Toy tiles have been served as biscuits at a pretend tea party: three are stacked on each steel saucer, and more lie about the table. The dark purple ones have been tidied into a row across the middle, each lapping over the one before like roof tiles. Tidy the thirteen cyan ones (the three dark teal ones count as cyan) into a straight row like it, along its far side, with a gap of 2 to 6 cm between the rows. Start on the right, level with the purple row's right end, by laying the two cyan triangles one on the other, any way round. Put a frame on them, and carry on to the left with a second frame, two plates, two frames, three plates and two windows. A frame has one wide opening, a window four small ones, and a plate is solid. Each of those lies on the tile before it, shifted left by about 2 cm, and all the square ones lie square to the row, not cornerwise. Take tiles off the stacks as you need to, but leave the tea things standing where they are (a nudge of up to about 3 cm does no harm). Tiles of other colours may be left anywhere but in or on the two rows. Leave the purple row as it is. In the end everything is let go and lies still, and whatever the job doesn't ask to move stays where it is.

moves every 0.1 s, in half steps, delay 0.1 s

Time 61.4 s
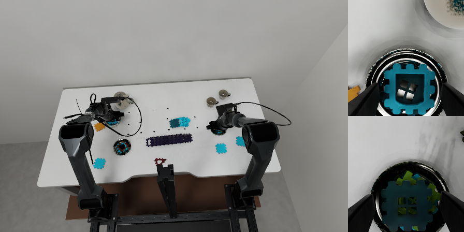C559 R553750385491593534597501524068 L408751395498597524599499511066

R502508489 L497502501
R502508489
R500508488
R501506491
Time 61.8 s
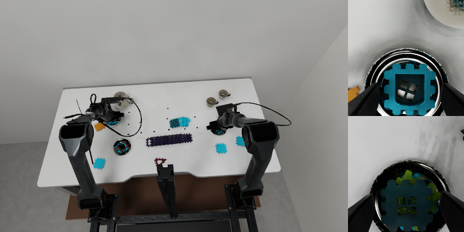C559 R553750385491594534597501524068 L408751395498597524599499510066

R500504496
hold
hold
hold
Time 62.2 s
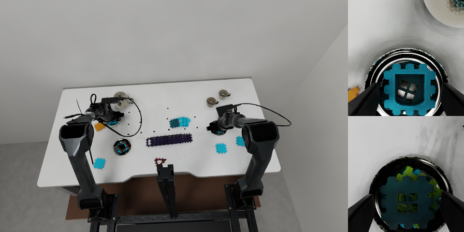C559 R553751384491594533597501524068 L408751395498597524599499510066

hold
R500500500500500500476 L502500501501500498477
R500500500500500500476 L502500501500500500477
R500500500500500500488 L500500500500500500489
R500500500500500500493 L500500500500500500493
